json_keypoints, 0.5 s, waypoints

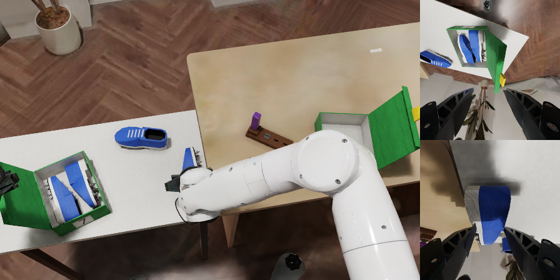R 488 57 43, 56 5 -83, -8 100 0, 50. L 426 478 264, 54 12 -83, -32 94 -7, 58. Camera 41 62 1051, 48 -6 -88, -13 -99 0
{"right": {"points": [420.0, 51.0, 141.7, 490.5, 21.7, 42.7, 484.7, 91.4, 42.7]}, "left": {"points": [361.9, 463.5, 364.2, 413.9, 514.8, 261.3, 439.1, 441.6, 266.9]}}

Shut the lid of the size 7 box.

{"right": {"points": [419.3, 50.9, 141.0, 489.0, 43.1, 42.6, 486.7, 71.4, 42.8]}, "left": {"points": [343.0, 487.4, 349.0, 403.5, 536.5, 249.8, 428.1, 463.4, 259.0]}}
